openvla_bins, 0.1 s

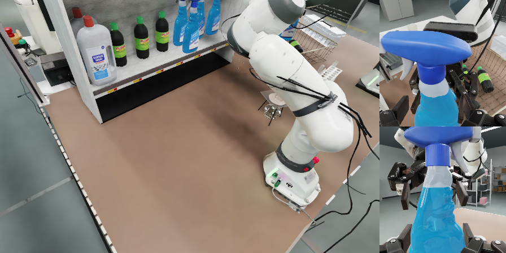R 526 -573 1080, -21 72 -66, -97 -21 8, 77. L 530 -600 1047, -1 -27 96, 100 6 3, 80. Camera 768, 9 -66 -75

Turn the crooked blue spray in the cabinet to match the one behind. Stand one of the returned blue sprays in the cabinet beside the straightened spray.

128 128 128 128 128 128 107 128 128 130 128 128 128 219
